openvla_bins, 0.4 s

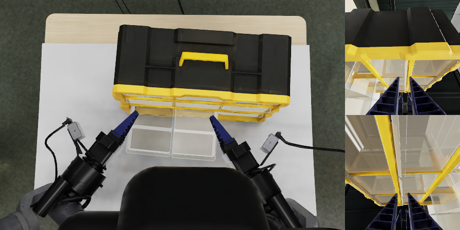R 101 11 1048, -46 -88 14, 0 15 99, 22. L -94 -1 1051, 58 -81 13, 0 -15 -99, 22. Camera 1233, 0 -16 -99

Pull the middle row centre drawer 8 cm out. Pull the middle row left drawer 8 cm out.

130 119 129 128 128 128 54 130 118 130 128 128 128 55
